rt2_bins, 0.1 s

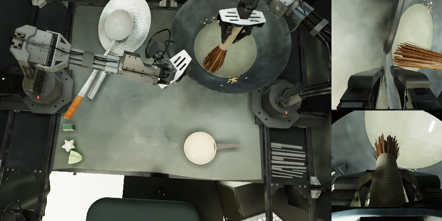R 155 -222 224, -21 18 -96, 18 -96 -22, 34. L 68 -91 145, 41 -48 -77, 50 -59 64, 10. Camera -284 -27 1012, 22 1 -98, 6 -100 1

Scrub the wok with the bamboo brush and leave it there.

0 128 126 128 126 128 128 255 128 128 128 128 128 128 255
